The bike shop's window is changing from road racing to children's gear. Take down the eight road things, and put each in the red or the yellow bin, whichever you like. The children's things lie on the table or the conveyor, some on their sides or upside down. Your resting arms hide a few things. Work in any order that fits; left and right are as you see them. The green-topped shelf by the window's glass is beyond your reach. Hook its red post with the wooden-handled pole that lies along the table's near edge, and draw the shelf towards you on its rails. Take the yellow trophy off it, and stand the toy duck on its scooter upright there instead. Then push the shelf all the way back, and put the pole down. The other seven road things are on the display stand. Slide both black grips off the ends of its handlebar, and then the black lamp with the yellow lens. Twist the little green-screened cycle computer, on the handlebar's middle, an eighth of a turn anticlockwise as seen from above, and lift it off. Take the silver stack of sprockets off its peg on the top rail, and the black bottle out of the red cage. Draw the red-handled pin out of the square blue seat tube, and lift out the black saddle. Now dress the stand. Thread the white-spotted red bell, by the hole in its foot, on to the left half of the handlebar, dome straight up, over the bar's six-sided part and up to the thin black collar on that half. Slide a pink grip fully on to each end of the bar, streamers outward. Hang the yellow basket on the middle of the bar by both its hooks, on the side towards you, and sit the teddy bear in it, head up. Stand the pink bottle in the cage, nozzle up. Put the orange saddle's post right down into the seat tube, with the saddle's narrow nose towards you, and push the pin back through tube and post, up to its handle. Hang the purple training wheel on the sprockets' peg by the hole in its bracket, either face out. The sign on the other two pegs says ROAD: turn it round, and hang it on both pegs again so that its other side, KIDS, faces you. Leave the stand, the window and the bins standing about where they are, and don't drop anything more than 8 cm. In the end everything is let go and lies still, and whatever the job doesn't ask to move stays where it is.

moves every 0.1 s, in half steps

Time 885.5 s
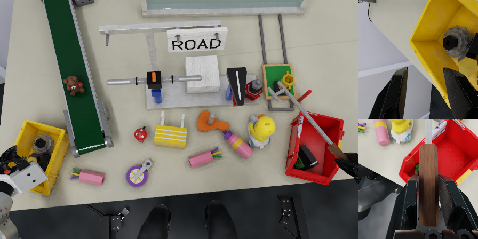C574 R587664274457575550583511555020e574619219 L402673281493560580524579443037e428662208

R468498491508462510490
R466502492508464510490
R458508492506464510490
R452512494506462510490
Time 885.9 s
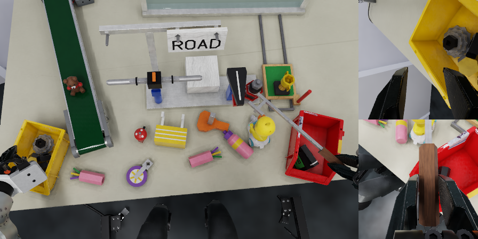C574 R582664273443571542569512571020e575621220 L402673281493560580524579443037e428662208

R442524493502462510490
R438534493498462508490
R434542491492460504490
R432546493492460502490
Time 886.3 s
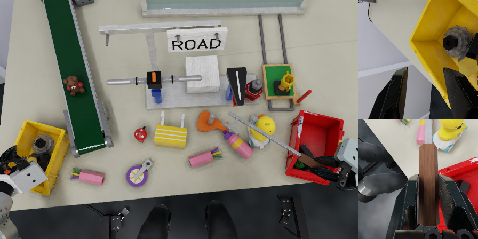C574 R572669271433569527551516584020e576623221 L402673281493560580524579443037e428662208

R430546495494460498490
R428546493496460496490
R426548491500460496490
R424550489502460498490
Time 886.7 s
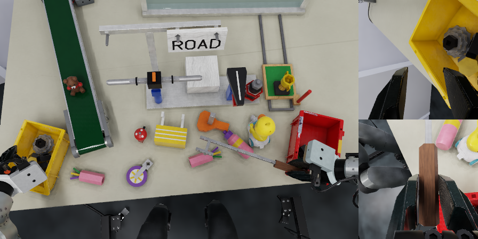C574 R561678269431571510532517593020e577627223 L402673281493560580524579443037e428662208

R422550488508460498490
R421552486512460499490
R419556484518464499490
R415562480520468501490
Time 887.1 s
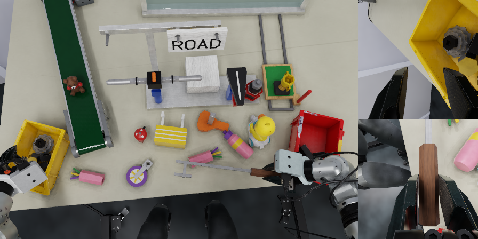C574 R548687267431572502512510599020e578630224 L402673281493560580524579443037e428662208

R425558483520480503490
R435554487520490503490
R458546492514496503490
R474544495506496502490
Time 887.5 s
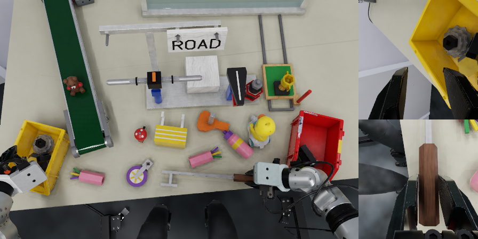C574 R540696265431572506508500600020e578634225 L402673281493560580524579443037e428662208

R484534497502496504490
R488526499
R490518500
R488516497
